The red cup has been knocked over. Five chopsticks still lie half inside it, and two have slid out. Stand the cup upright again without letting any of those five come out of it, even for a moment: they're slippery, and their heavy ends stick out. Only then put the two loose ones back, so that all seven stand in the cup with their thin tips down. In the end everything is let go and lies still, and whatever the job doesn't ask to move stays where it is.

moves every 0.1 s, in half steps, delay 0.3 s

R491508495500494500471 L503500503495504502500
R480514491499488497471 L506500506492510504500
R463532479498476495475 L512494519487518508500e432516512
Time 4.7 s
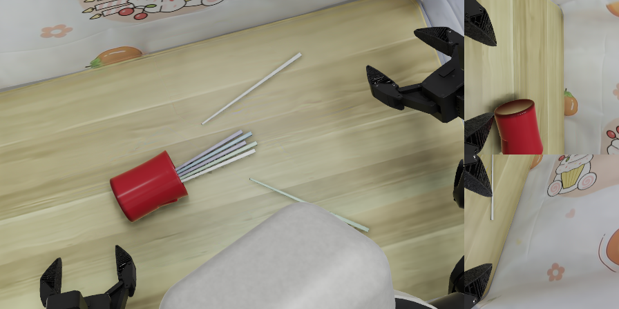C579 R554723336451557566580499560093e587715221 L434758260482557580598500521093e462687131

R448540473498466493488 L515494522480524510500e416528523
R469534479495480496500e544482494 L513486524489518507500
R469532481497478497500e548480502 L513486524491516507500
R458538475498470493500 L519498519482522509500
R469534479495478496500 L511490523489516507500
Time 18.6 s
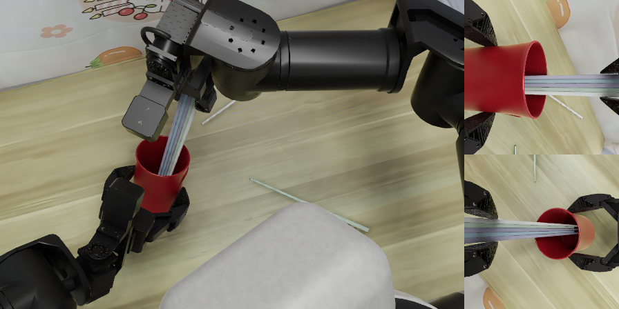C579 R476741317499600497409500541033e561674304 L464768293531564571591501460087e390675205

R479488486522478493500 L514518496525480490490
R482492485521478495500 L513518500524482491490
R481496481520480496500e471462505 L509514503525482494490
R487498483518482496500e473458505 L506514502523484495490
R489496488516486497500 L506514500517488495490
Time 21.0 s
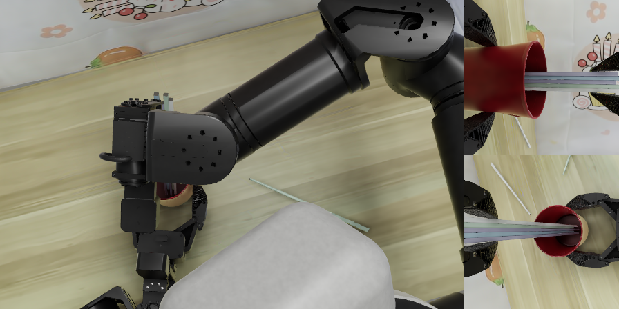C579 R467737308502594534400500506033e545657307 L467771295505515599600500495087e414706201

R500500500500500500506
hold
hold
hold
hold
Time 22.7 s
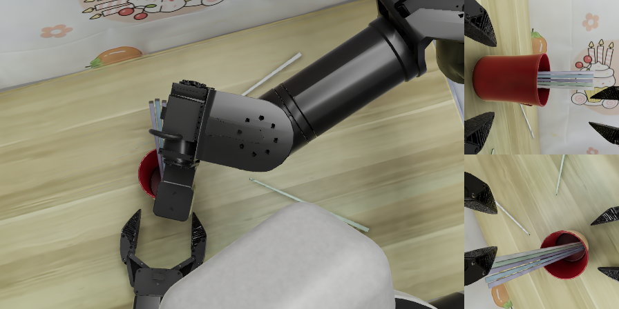C579 R485735309502597526403496523043e562654310 L466769279506515599600500494092e410704193

R544538537490522505500
R539540539490522505500
R534544542490524505500
R532544547490524505500
R531546545490522503500
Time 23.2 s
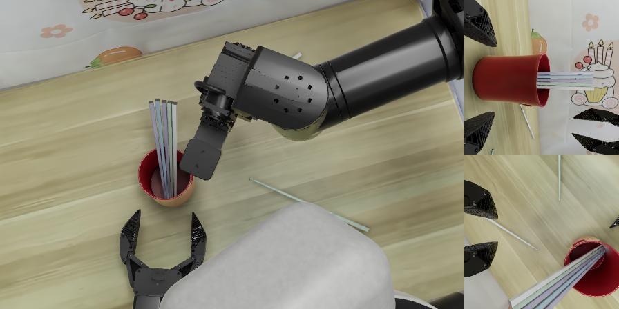C579 R497743317502599516409495541034e576659308 L466769279505515599600500494092e410704193

R532548549491524501500
R530548547490524503500
R533546545490524503500
R535546544491524501500
R531542538494522500500
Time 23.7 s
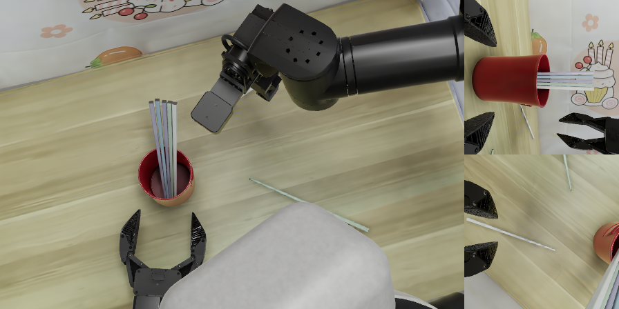C579 R504754330500600509419495559034e582664306 L466769279505515599600500495092e410704193

R521526524496514501500
R516522516496512501500
R517520517496512501500
R518522515496512501500
R513518511497508501500
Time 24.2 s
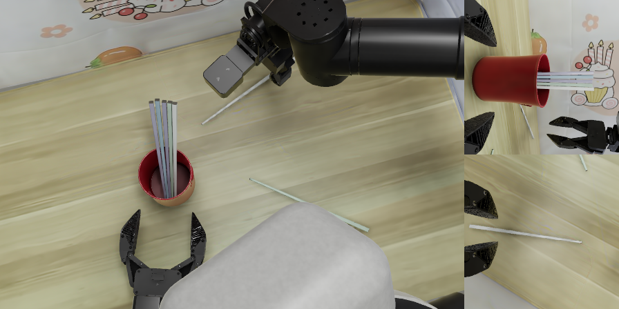C579 R511763339500600504431497572034e583668305 L466769279505515599600500495092e410704193

R510514508497506501500
R509510505497506501500
R507510505498506499500
R507510505
R506508502497504501500
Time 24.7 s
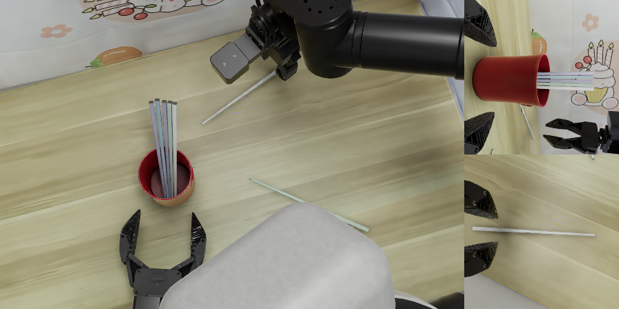C579 R514767343500600502437498577034e583670304 L466769279505515599600500495092e410704193

R508508503497506501500
R508508503
R504506501
hold
R498500495
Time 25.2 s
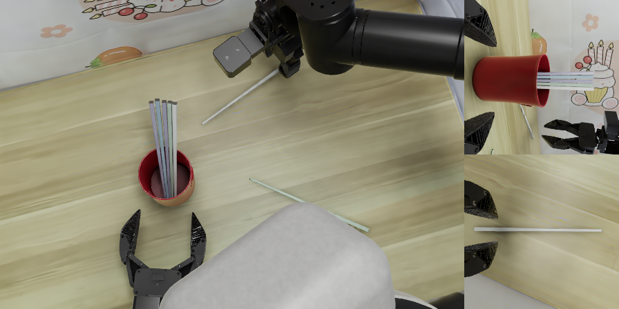C579 R516769345500600501440499580034e583671304 L466769279505515599600500495092e410704193

R499500496
R499500496
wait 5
R497524497
R495548496
R499556496498502499500
R503548497
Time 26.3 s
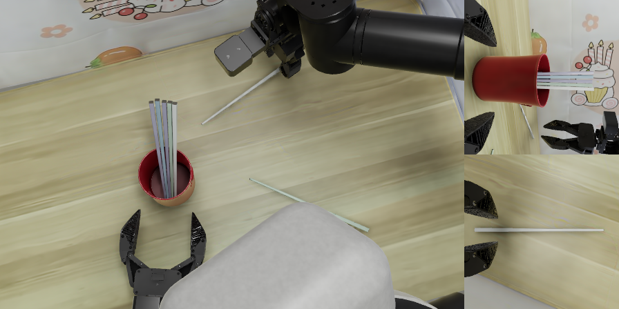C579 R516770345500600501440499580034e582671304 L466769279505515599600500495092e410704193

R502534501499502497488
R502526501499500497488
R501514503500500500469
R504506501500500500474
R502502501500500500484
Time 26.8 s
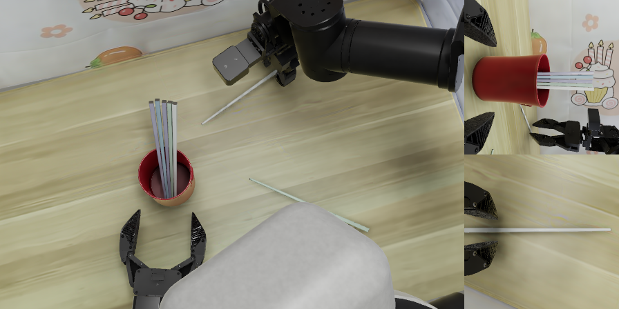C579 R515781344500600500441500581028e578676302 L466769279505515599600500495092e410704193

R503500503500500500495
R503500503501500498495
R503500503501502498495
R501488503
R501476503
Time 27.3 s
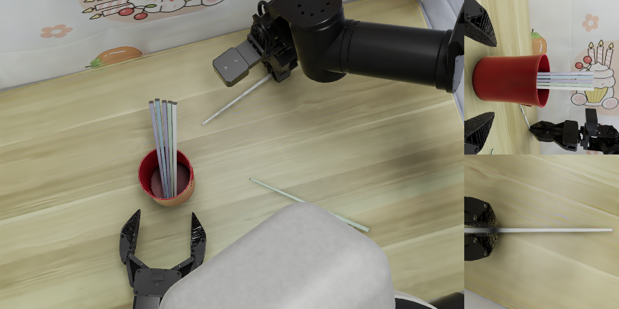C579 R515782344500600499440500580005e578676302 L466769279505515599600500495092e410704193

R489454496509490505495
R477438492518482510495
R473432486521478512495
R472430484521476512495
R469432481523474512495e546486489
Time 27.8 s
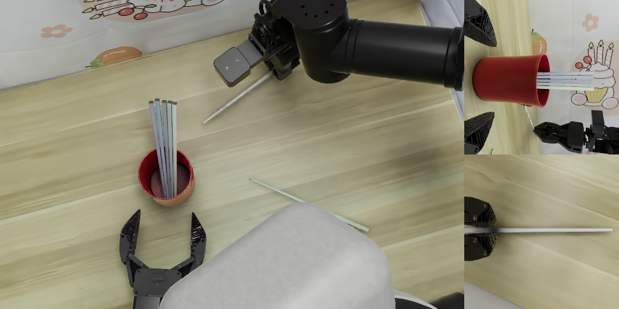C579 R515776344498600503438496578005e582674302 L466769279505515599600500495092e410704193

R468432482525472513495e544490488
R468436476523472512495
R470434477523474512495
R469432479525474513495
R469432481525472513495
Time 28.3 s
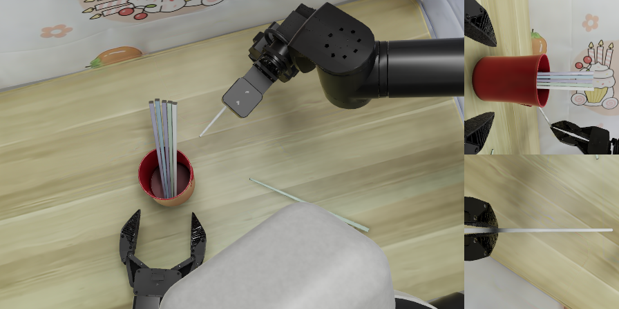C579 R508759340485596522424475560005e593669301 L466769279505515599600500495092e410704193

R469434479525472513495
R471432481525474513495
R472434477524474510495
R469432479524474510495
R469432479525472513495e530492481
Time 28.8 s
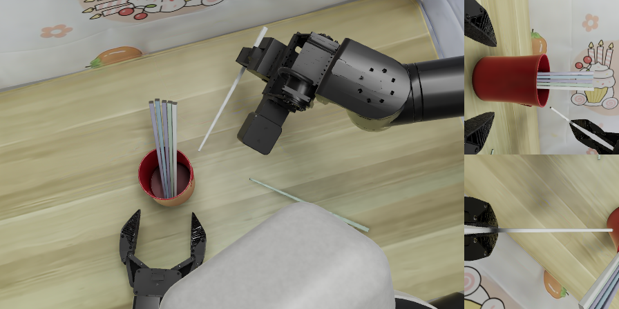C579 R500743335468587537417455533005e602664298 L466769279505515599600500495092e410704193

R471432481525472513495e533494480
R473436480523476512495
R469436479525476513495
R467444478526474511495
R468454476526476509495
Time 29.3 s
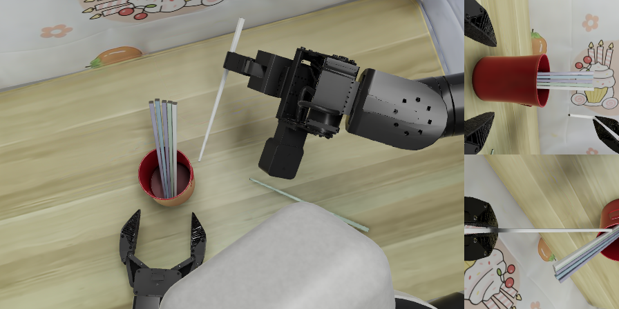C579 R493726331449574545418443502005e609661294 L466769279505515599600500495092e410704193

R466464475528478510495
R466472471528478510495
R465486467527478507495
R463490466529478508495
R461494465529478508495
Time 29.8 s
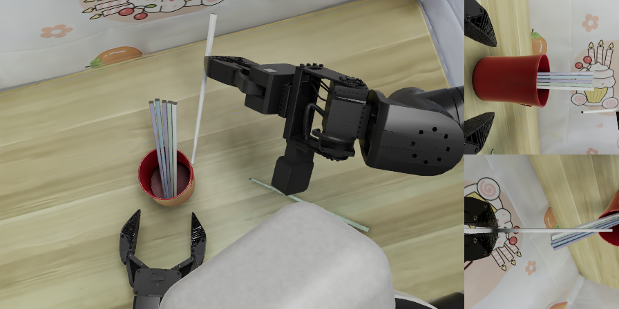C579 R484714326433556549427439470005e612660292 L466769279505515599600500495092e410704193

R464498469530482506495
R462496470530482506495
R463498468529480508495
R464496470529480508495e485530499
R464498470530480506495
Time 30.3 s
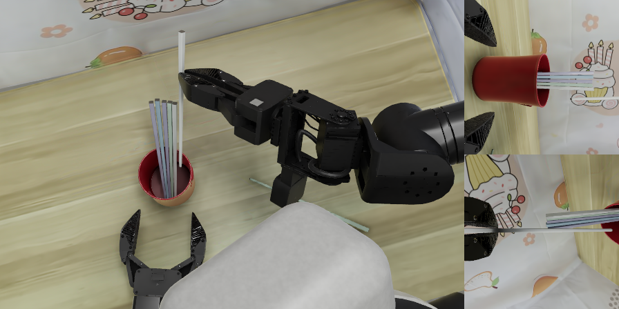C579 R475710318420537548440446441006e610665292 L466769279505515599600500495092e410704193

R479498482516490503495
R482498485513492505495
R477494481519488507495
R477498481518488504495
R486500491510494501495
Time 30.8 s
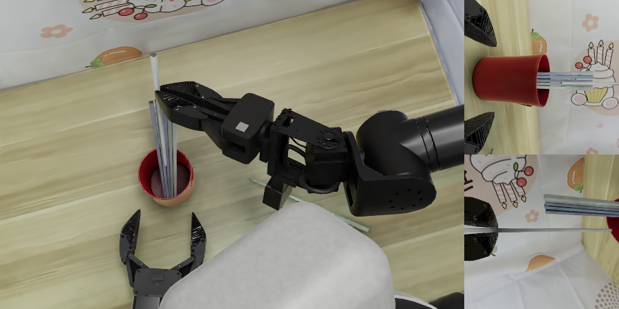C579 R467708312412522542452459422006e606670293 L466769279505515599600500495092e410704193

R488496492509494503495
R487496489509492503495
R489498490510494501495
R490498492508496501495
R490498492508494503495
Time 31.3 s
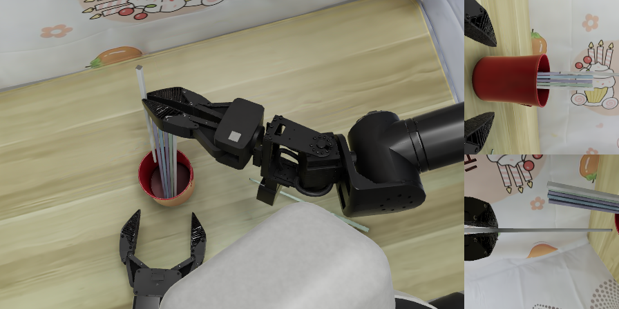C579 R463707308408514537460467414006e603672294 L466769279505515599600500495092e410704193

R488498492508494503495
R490498492508496503495
R494498494506496502495
R497500497
hold
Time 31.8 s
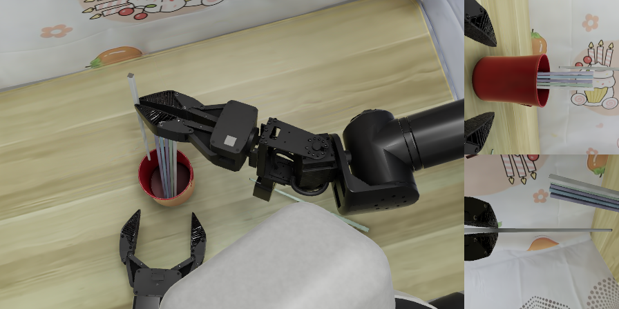C579 R460707307406510534465473410006e602673294 L466769279505515599600500495092e410704193

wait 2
R499514496
R499530491
R500556483
R501568479
R502564482
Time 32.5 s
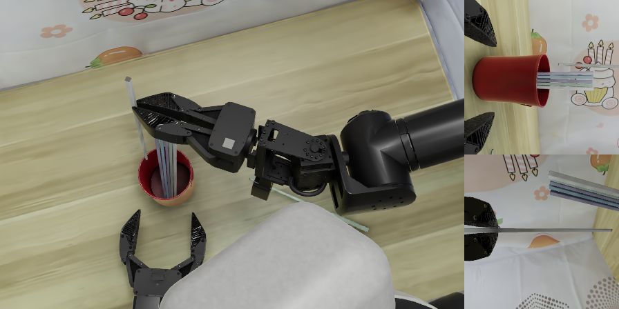C579 R459708306406508533466474409006e601675294 L466769279505515599600500495092e410704193

R500562483
R498566480
R500554483
R501548485
R501544485
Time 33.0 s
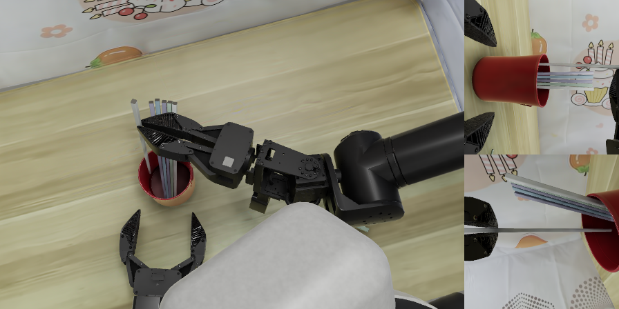C579 R459722302406508533466474409006e597683292 L466769279505515599600500495092e410704193

R501552484e491534478
R501546485e493532478
R500524494500502500523
R499508497500502500523
R497498501500500500520
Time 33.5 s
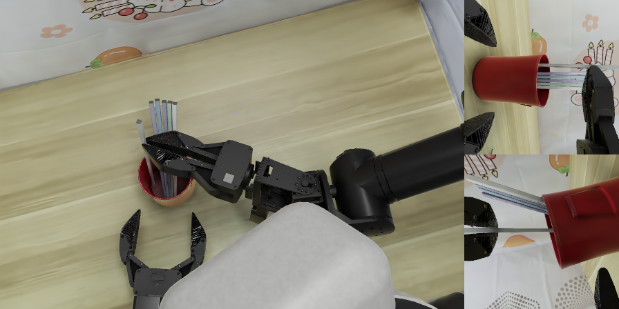C579 R459735298406509532466474409006e594690288 L466769279505515599600500495092e410704193

R499498502500500500508
hold
hold
hold
hold
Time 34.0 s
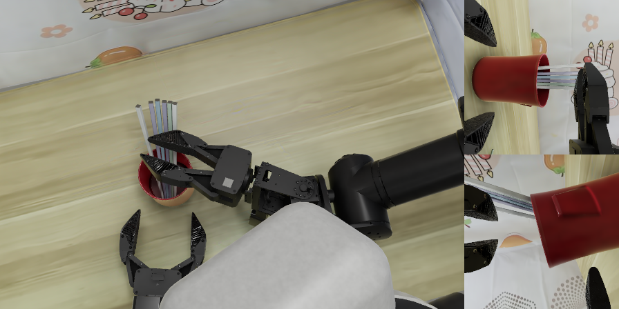C579 R459737297406509533466474409027e593692287 L466769279505515599600500495092e410704193

R514498496
R527496490
R545502482497498490500
R555508477495498483500
R555510483493498477500
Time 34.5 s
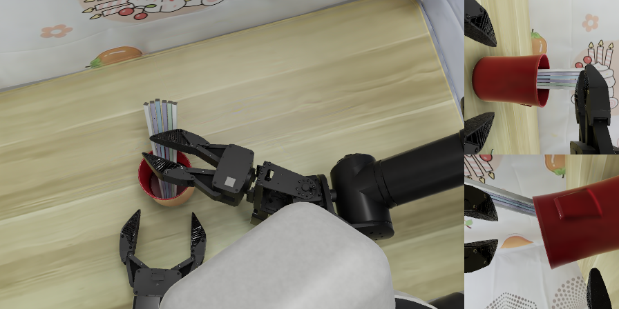C579 R461736297406509533466475410027e595690287 L466769279505515599600500495092e410704193

R548512483492496470500
R543508485492496468506
R541508487493496466506
R541510487491496465505
R539508490491496465500
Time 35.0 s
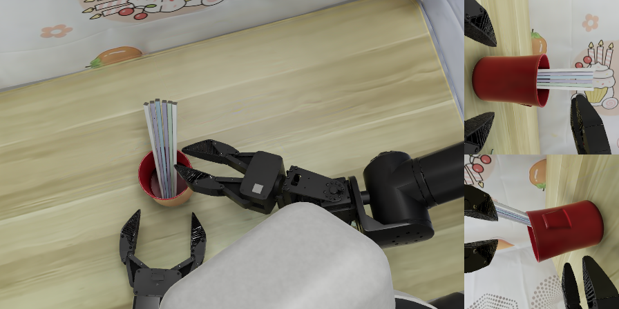C579 R474740293410530530462477410027e606680287 L466769279505515599600500495092e410704193

R541510491492496463500
R539508490493494466500
R546510489493494466500
R557516488493496466500
R560518487494496468500e506484502
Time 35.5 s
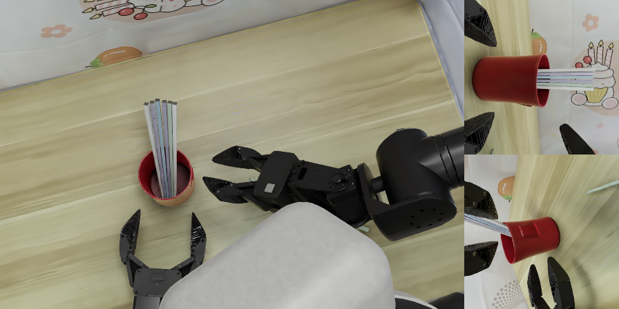C579 R486746289425562523458483411032e611668290 L466769279505515599600500495092e410704193

R562522488493496470500
R548518489495498479500
R550520490495498479500
R560526485493498477500
R565528484494498475500
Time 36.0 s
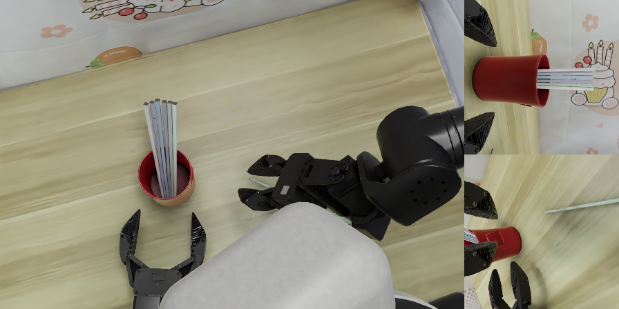C579 R501752285446583515457489410032e612662292 L466769279505515599600500495092e410704193

R567530485494498475500
R565528484494498475500
R566528487494498475500
R565530484494496475500
R567530485494498475500
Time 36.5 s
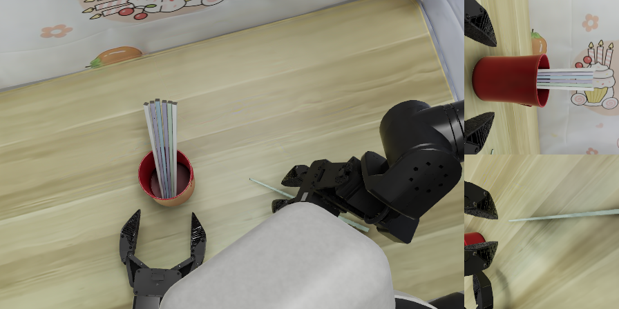C579 R517758281465593509457493410032e612661292 L466769279505515599600500495092e410704193

R560528485495498477500
R539518492497498484500
R532516492496498488500e498512499
R532516494498500489500e499512497
R532516492498500489500
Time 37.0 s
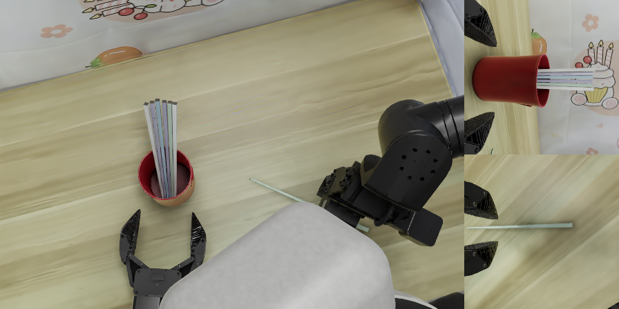C579 R533765277485599504458497409032e610661293 L466769279505515599600500495092e410704193

R527512490497498490500
R522510493497500490500
R517510493498500493500
R514508496498500495500
R514508496498500495500
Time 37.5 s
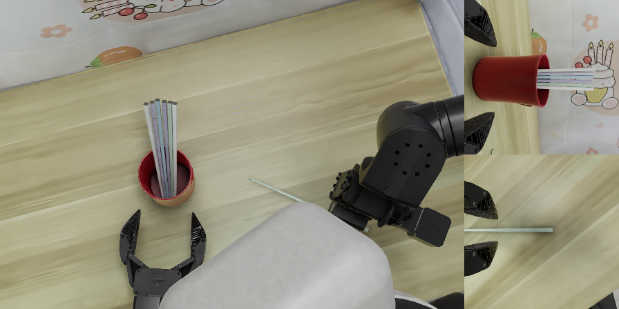C579 R540768275494600502459499409032e610662293 L466769279505515599600500495092e410704193

R514508496498500495500
R512506496499498496500
R512506496499500496500
R508504494
R505504498
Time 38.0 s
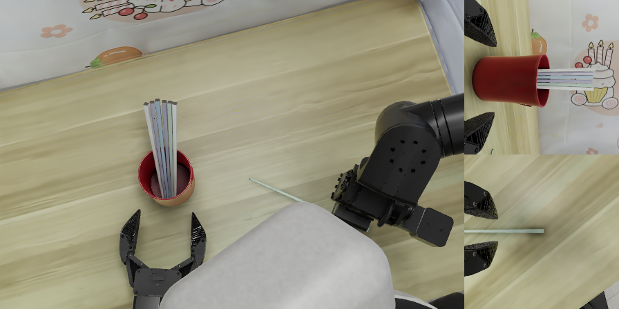C579 R543769275498600501459500409032e609663294 L466769279505515599600500495092e410704193

R503504497
R503504497
R503502499
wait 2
R499526497
R497550497
R498552495
R499544496
R501532498499500497490
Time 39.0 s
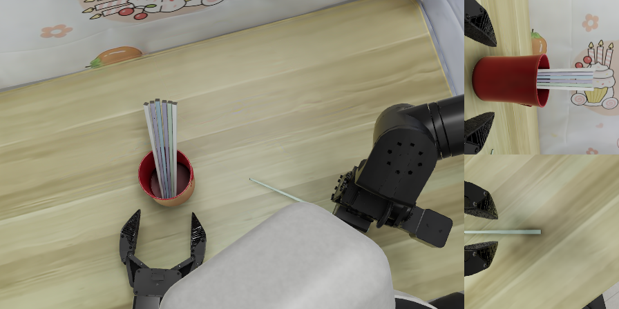C579 R544773274499600501459500409032e608664294 L466769279505515599600500495092e410704193

R503524499499500497490
R500512500500500500469
R500506500500500500474
R498502499500500500484
R498500499500500500495
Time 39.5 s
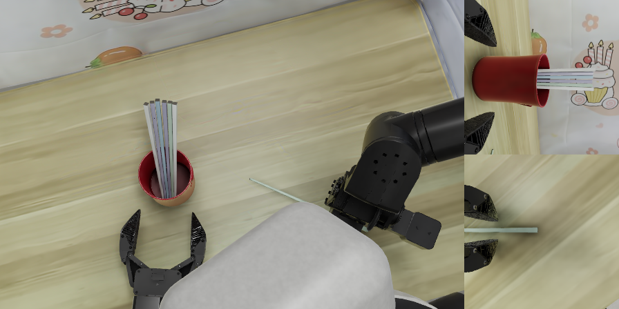C579 R544781274500600500459500409021e605669295 L466769279505515599600500495092e410704193

R500500500500500500495
R500500500500500500495
R500488500
R498476499
R479450499492510499495
R460430499484518497495
R444422508480522495495
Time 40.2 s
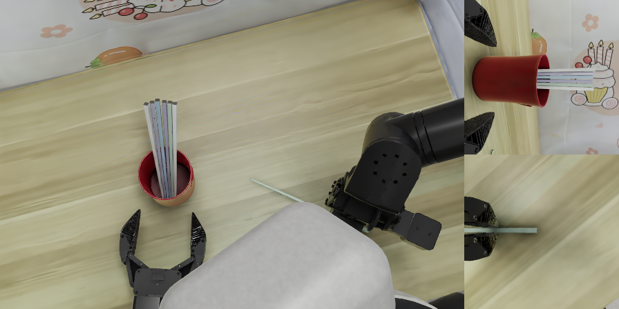C579 R544781273501600500459500409005e604668295 L466769279505515599600500495092e410704193

R442422507479524495495
R440422509479524493495e467486522
R440424507477526492495e466488520
R437424504477528494495
R439424504477526494495
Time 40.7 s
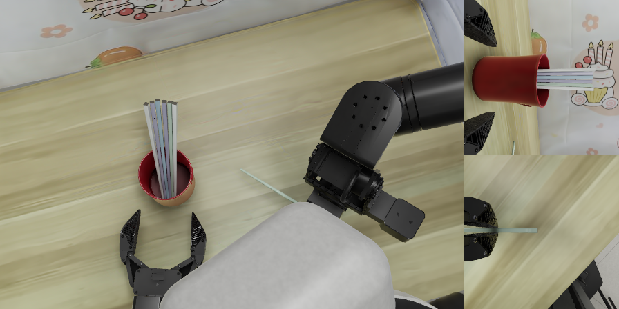C579 R534763271505598481443487419005e599663300 L466769279505515599600500495092e410704193

R439424504477526494495
R439426504477528492495
R442424503477526492495
R442424501475526491495
R440424502475528491495e480496508
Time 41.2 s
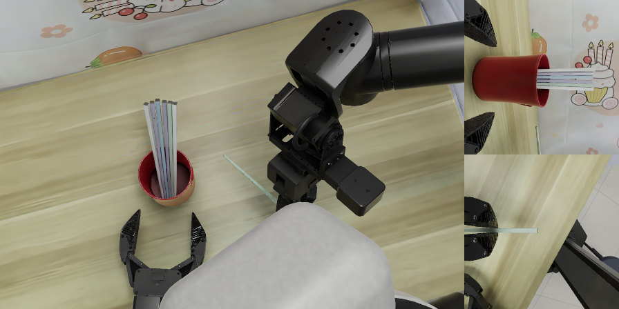C579 R519744269504590457424475440005e591659304 L466769279505515599600500495092e410704193

R441424500477526494495e483500505
R440428496474526495495
R443432495475526493495
R443442499475526491495
R444450497475526491495
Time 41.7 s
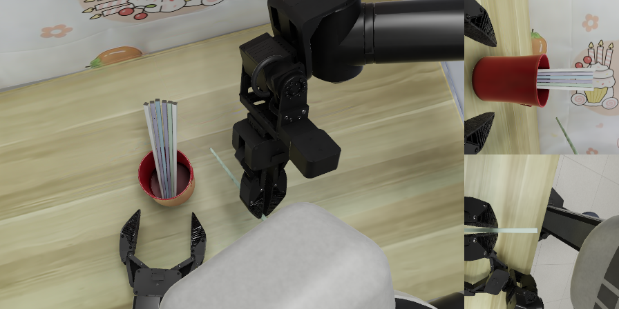C579 R505725268497577437410470467005e585657307 L466769279505515599600500495092e410704193

R444466497475528491495
R442474497475526493495e485522499
R443484495473526493495e486532497
R441490492473526493495
R447492494475524493495
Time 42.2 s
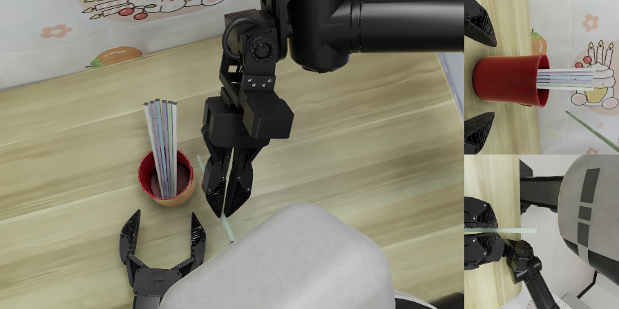C579 R490712267485561422404473498006e581657308 L466769279505515599600500495092e410704193

R457492496479520495495
R465494496483518494495
R480496497492510497495
R484496497494506498495
R482496496492508499495
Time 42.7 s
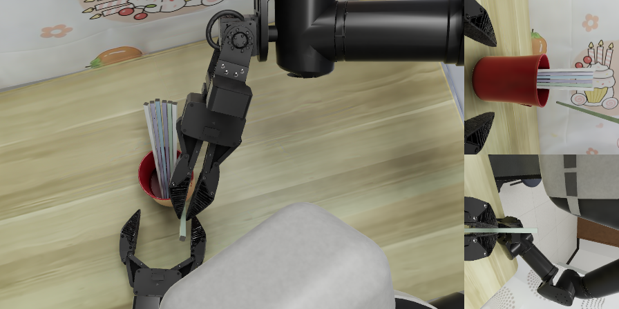C579 R477710265471545416404482523006e577662307 L466769279505515599600500495092e410704193

R482496496490508499495e499516496
R485498499492506497495
R486494497494506498495
R486494497494506498495
R489494496494504500495
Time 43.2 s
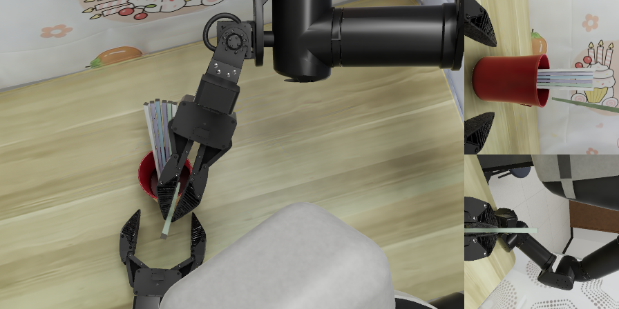C579 R472709265465540415406486531006e577664307 L466769279505515599600500495092e410704193

R489496496494504500495
R494498500
hold
hold
hold
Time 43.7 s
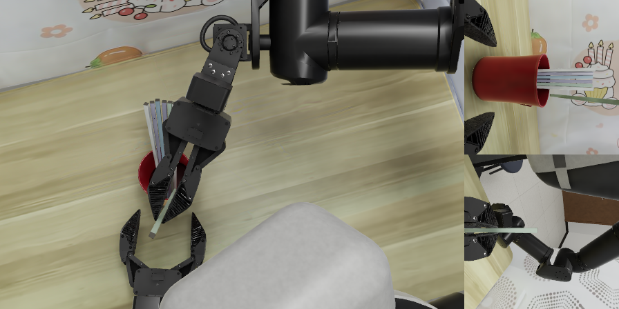C579 R470709264462536415407489536006e576666307 L466769279505515599600500495092e410704193

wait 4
R500514506
R500530513
R502554520
R504566525
R503562522
R503562522
R502566524e481546481
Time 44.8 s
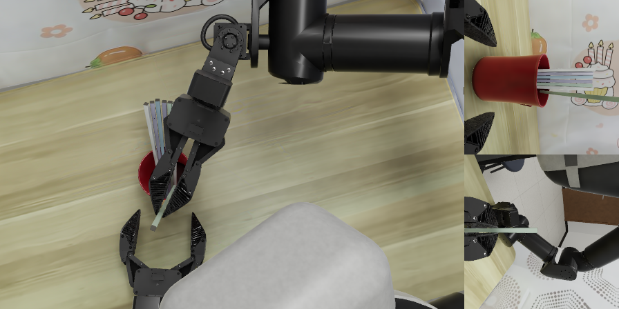C579 R469715267462536415408488536006e574670306 L466769279505515599600500495092e410704193

R502554518e487540483
R499544516
R502548520
R502552520
R503546516
